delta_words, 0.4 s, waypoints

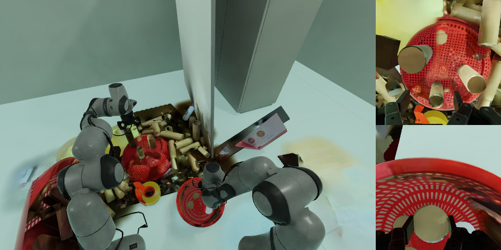R 110 1130 436, -2 100 -2, 74 0 -67, 54. L -378 858 764, 2 100 -2, 93 -1 37, 68. Camera 1180, -1 73 69, 100 1 0

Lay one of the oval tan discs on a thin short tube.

R right 43 up 98 near 1 tipaway 1 ccw 1 tipright 1 close 40 L right 124 down 48 near 103 tipaway 1 ccw 8 tipleft 1
